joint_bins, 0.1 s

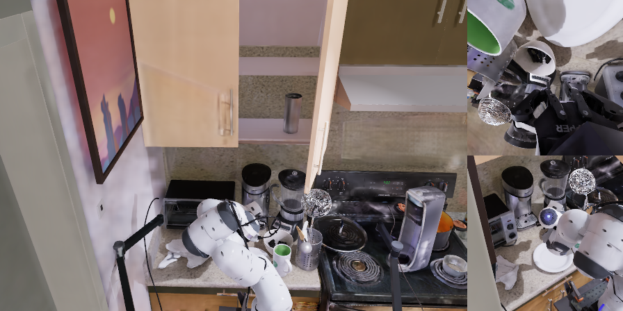R joints -65 -37 83 -159 -5 178 45, 504 34 172, 56 -40 -73, 36 90 -22, 36. Camera -934 46 1397, 87 7 -49, 8 -100 0

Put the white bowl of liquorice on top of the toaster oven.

128 128 128 128 128 128 128 111
